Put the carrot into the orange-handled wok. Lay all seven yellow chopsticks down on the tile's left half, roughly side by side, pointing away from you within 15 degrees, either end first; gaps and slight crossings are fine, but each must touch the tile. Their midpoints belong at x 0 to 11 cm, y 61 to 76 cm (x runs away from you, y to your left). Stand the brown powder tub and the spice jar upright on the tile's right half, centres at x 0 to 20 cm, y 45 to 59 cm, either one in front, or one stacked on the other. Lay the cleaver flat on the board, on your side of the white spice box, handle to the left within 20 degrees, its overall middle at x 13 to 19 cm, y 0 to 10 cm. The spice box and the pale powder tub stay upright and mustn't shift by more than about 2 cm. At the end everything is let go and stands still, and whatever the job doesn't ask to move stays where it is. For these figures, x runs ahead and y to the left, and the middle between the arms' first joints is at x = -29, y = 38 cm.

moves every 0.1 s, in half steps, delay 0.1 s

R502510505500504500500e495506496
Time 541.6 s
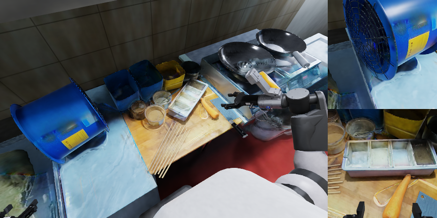C554 R572642366437560549561500579070e625644266 L386643260490561579599497515071e446642161

R506534518500514500500e479522487
R505566528499526502500e458542476
R499588532498532504500e439556470
R488596529498534504500e425560466
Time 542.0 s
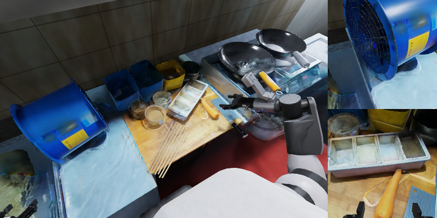C554 R574652371445560558572498569070e620649263 L386643260490561579599497515071e446642161

R474590521498532504500e418558468
R464576513498528504500e418548472
R464554509498522504500e431536479
R471530503498512504500e455520488
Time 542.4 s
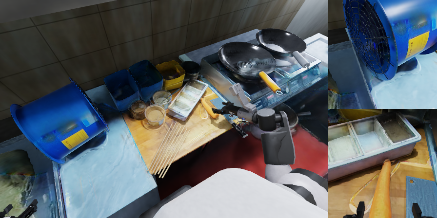C554 R571669376460561569586499551070e606659258 L386643260490561579599497515071e446642161

R483510499e481508494
R494502500
hold
hold
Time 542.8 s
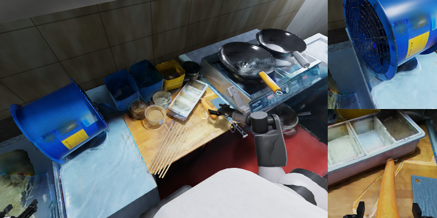C554 R569672376462560570588500548070e601662256 L386643260490561579599497515071e446642161

hold
R501512498500498500491
R503522497502498501491
R505530493500500500495
R504532495
R501532498
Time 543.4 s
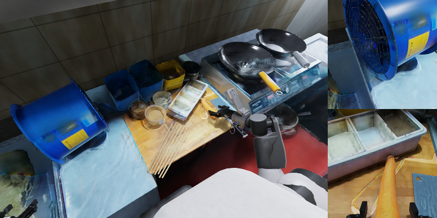C554 R569675376461560570588500548063e600662254 L386643260490561579599497515071e446642161

R501530498
R501524498
R501518498
R501512498500500500460
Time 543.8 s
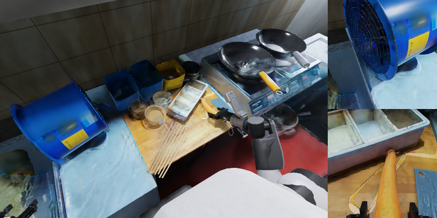C554 R569680376461560570588500548063e599662252 L386643260490561579599497515071e446642161

R501506498500500500460
R501504498498500499460
R501502498498500499461
R501502498498500499461
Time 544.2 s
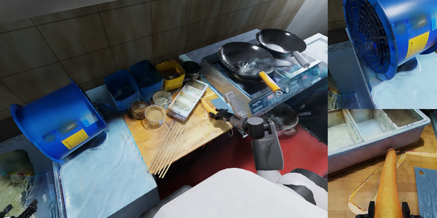C554 R569681376462560570588500548040e599662252 L386643260490561579599497515071e446642161

R500502500500500500461
R504494495
R510486491
R523452486510500507490
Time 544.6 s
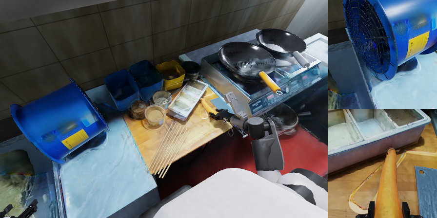C554 R569680375461560570588500548040e599662251 L386643260490561579599497515071e446642161

R531422483521500511490
R526450489515502506490
R510486496
R500496500
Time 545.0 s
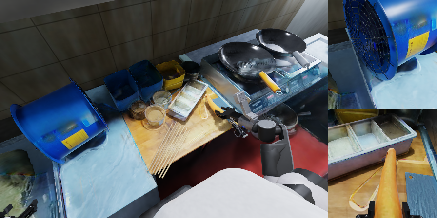C554 R574671373459552575588500548040e599661247 L386643260490561579599497515071e446642161

R500494500
R499494502
R499494502
R499496502
R500496500
R504460528507504503490
R506424552513508505490
R509406567517510505490
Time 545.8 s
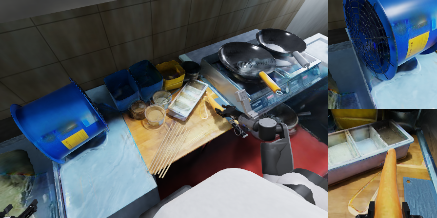C554 R574666376459549577589500547040e599662250 L386643260490561579599497515071e446642161

R508406569517510507490
R508406569517510507490
R509404567517510507490
R509406567515512506490
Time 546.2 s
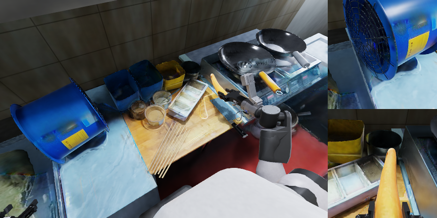C554 R576647389464538585592499540040e596663264 L386643260490561579599497515071e446642161

R511408567515514506490
R518410571514516504490
R526414572512520503490
R532416572510524502490
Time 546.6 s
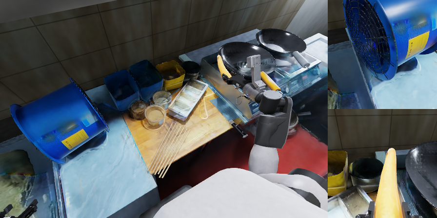C554 R580630403473529592596499528040e592661281 L386643260490561579599497515071e446642161

R537420572507528503490
R541422574507530503490
R541422574508530501490
R541424572508530501490
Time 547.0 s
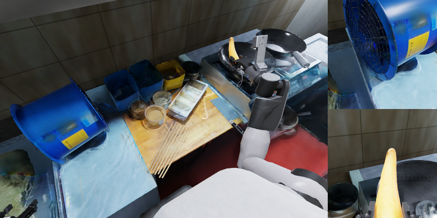C554 R589615418494524597600499506040e585655297 L386643260490561579599497515071e446642161

R541424572507530503490
R521452543504516502490
R498478514
hold
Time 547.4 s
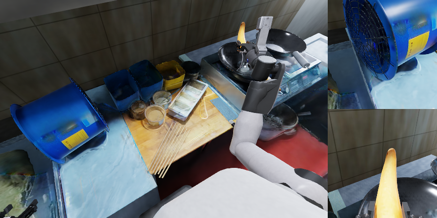C554 R596604429509520597600500491040e579648309 L386643260490561579599497515071e446642161

hold
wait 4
R498502506e501498503
R490506519498500504490e501492509
R477512538496500505490e497482518
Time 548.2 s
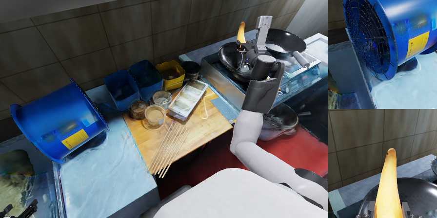C554 R595604430509521597600500490040e579647310 L386643260490561579599497515071e446642161

R468518554493500506490e495472526
R465524563491500507490e497464533
R468532567486504507490e497456538
R472538566484510506490e496450540
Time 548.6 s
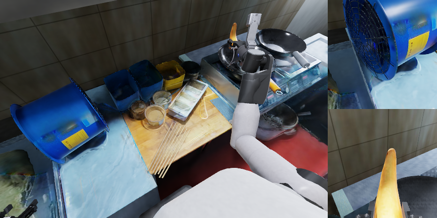C554 R589610441509528596599505489040e578641315 L386643260490561579599497515071e446642161

R481546561481512505490e497446538
R496554550479516504490e500444537
R514554539477522503490e501442533
R528558525475524502490e503444529
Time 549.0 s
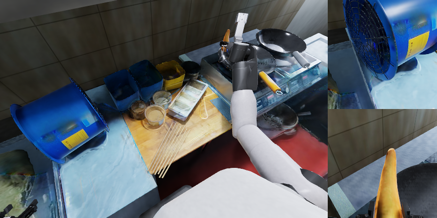C554 R587621452518542589597506477040e578631322 L386643260490561579599497515071e446642161

R541554511478524501490e502448525
R548548499478524500490e503456519
R545542491480522500490e505460515
R537528490487518501490e504470510
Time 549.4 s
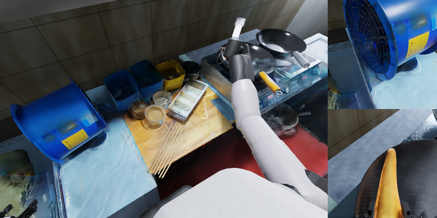C554 R595633454532557576592502460040e579621327 L386643260490561579599497515071e446642161

R525514493492510499490e502484505
R510504498e501494503
hold
hold
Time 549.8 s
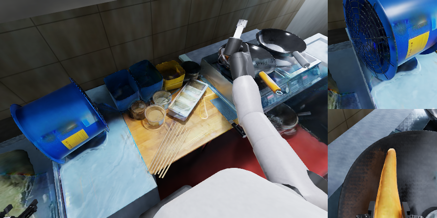C554 R599636452537560571589500454040e579617328 L386643260490561579599497515071e446642161

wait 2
R500506500
R499510502
R498514504
R500514504
R499508502500500500517
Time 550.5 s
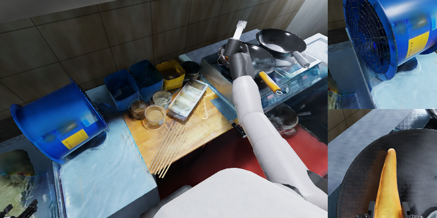C554 R599638453537560571589500454040e579617328 L386643260490561579599497515071e446642161

R500502500500500500517
R500500500502500501514
hold
hold
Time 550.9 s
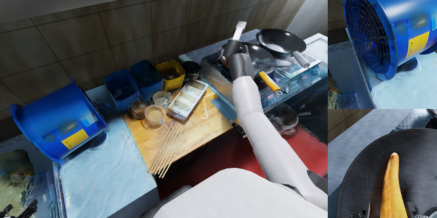C554 R599638453537560571589500454055e579618328 L386643260490561579599497515071e446642161

hold
hold
R489470480
R480438461
R469426454502498501495
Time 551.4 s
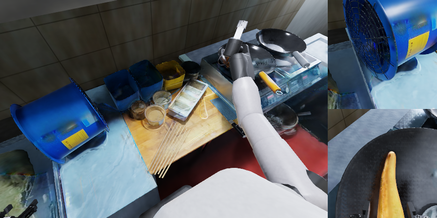C554 R599634450537561570588499453055e579620328 L386643260490561579599497515071e446642161

R470434448502498501495
R470436444502500501490
R468436443502500501493
R476462468
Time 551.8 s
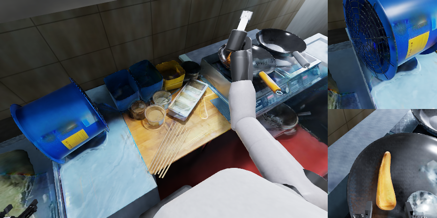C554 R594620438538560570588499453047e574624326 L386643260490561579599497515071e446642161

R488488493
hold
R496502500
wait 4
R493496501500498500500e500500500
R474486504503494499500e500498500
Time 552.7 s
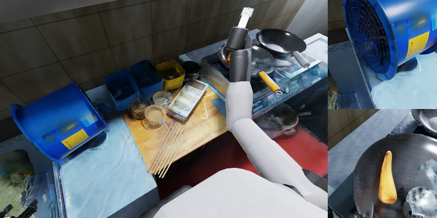C554 R592617436537560571589500454045e571625326 L386643260490561579599497515071e446642161

R449470509507488499500e501496503
R422456510512480498500e501492503
R398446509512476498500e502490505
R372444505512470497500e501486507
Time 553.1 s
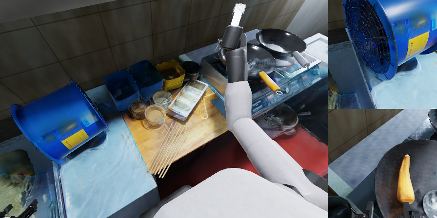C554 R578612438528557577594502465045e571624326 L386643260490561579599497515071e446642161

R352444496513466495500e502486505
R334456482511460494500e502484505
R321470466508456492500e502484505
R313488449502454490500e501482507
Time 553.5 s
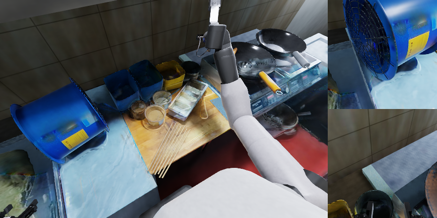C554 R544603435506551586600502492045e571622327 L386643260490561579599497515071e446642161

R316510433498454488500e501480507
R322534414495454487500e504482506
R335562398490454483500e507484505
R353584386486456481500e505484504
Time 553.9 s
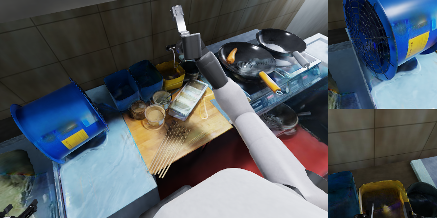C554 R505609419479555581596495528045e571618328 L386643260490561579599497515071e446642161

R379602380483458480500e507484505
R406614373480462476500e507484505
R434622374476468475500e505484504
R458622378475472476500e505486504
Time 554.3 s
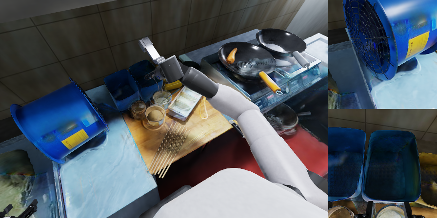C554 R480632392466571562582489556045e572616329 L386643260490561579599497515071e446642161

R480616387477476477500e507488503
R500606398477480477500e506490502
R510590411479484478500e504490502
R515570433484490482500e504492502
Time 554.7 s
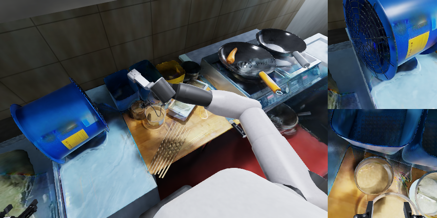C554 R476655368470586541569489572045e573614330 L386643260490561579599497515071e446642161

R516550452490494487500e504494502
R513528475494496493500e504496502
R506510492e504496502
hold
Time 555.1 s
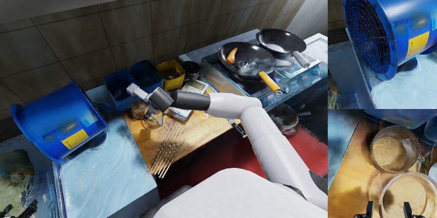C554 R478665358475591533564490576045e573613330 L386643260490561579599497515071e446642161

hold
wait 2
R499512502
R496524500
R497528497e497484503
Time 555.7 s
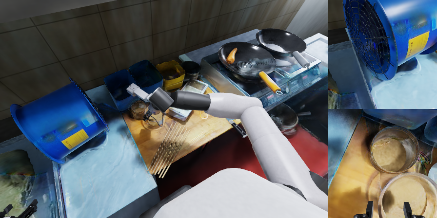C554 R478666359475591534564490576045e573612330 L386643260490561579599497515071e446642161

R498528495e498476506
R503524508
R502524505
R502522501501502498494
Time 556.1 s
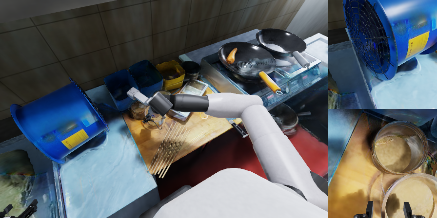C554 R477671358475591534564490576045e573610330 L386643260490561579599497515071e446642161

R500518500500502500494e498482504
R500510500500500500489e498478504
R504500506503500499489
R501498503500500500489
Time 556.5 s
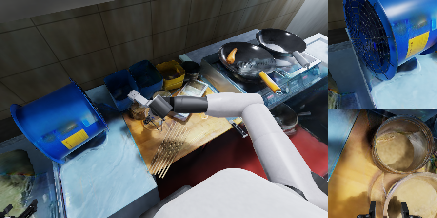C554 R477674358475591534565490576034e573609331 L386643260490561579599497515071e446642161

R502500501500500500489
R501500503501500498489
R501500503501500498489
R500500500500500500489
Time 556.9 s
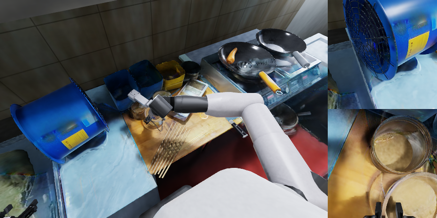C554 R477674358475591534565489576019e573609331 L386643260490561579599497515071e446642161

R500500500500500500491
R500500500500500500493
R500500500500500500495
R500500500500500500495
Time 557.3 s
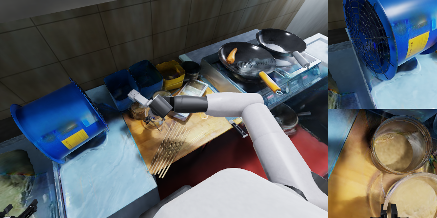C554 R477674358475591534565489576005e573609331 L386643260490561579599497515071e446642161

hold
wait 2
R500492500500500500504
R500484500
R502458475
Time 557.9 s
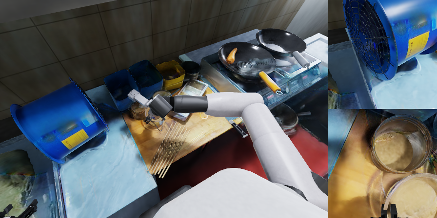C554 R477674358476591533565489576004e573608331 L386643260490561579599497515071e446642161

R506436450
R500452465e507460505
R496480494e503472503
R502496505
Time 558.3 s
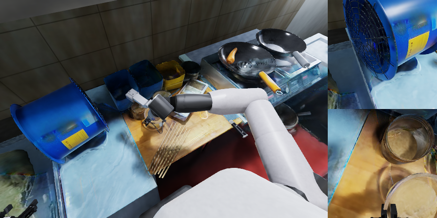C554 R478666351475591533564490576004e574604332 L386643260490561579599497515071e446642161

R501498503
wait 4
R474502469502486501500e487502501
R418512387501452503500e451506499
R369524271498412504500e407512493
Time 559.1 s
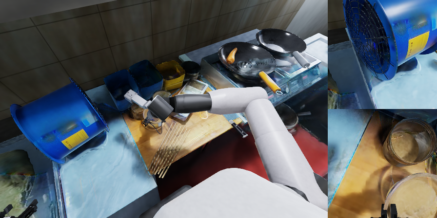C554 R474665347472590533558489581003e571603331 L386643260490561579599497515071e446642161

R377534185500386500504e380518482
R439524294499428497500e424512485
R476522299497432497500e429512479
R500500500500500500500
